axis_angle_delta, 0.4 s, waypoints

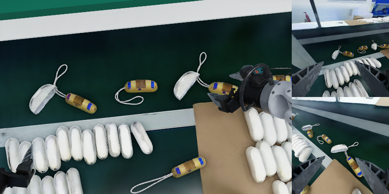R 473 -196 120, 51 48 -71, 56 -82 -14, 82. L 353 307 207, 78 -20 -59, -24 -97 1, 83. Camera 163 37 1001, 32 -4 -95, -12 -99 0

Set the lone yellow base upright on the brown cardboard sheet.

right position: 3.7 12.6 -5.8; rotation: -0.22 -0.12 0.97 27.7
